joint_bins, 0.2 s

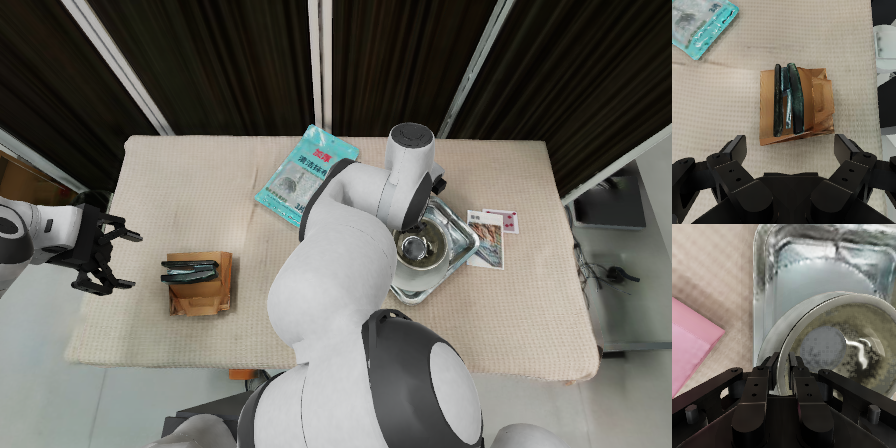R joints -107 -46 119 -123 47 129 -19, 511 -158 50, -11 -11 -99, -70 -70 16, 10. L joints 20 -12 13 -149 -23 123 87, 350 393 184, 4 -42 -91, -99 -10 1, 85. Camera 182 -13 877, 37 2 -93, 6 -100 1

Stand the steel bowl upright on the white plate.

137 132 124 121 127 129 131 0 128 128 128 128 128 128 128 254
